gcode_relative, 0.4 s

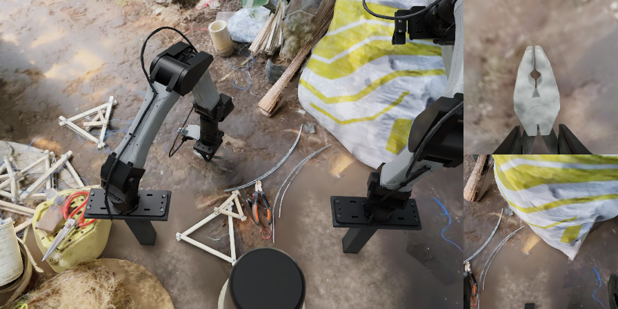R 275 -355 563, 47 -1 -88, 0 -100 1, 98. L 290 141 37, -9 6 -99, 92 -38 -11, 27. Camera -398 11 1135, 53 4 -84, 5 -100 -2

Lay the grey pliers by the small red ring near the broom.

T2 G91 G1 X42.8 Y35.4 Z9.9 A-0.3 B0.2 C-3.9 S14.9
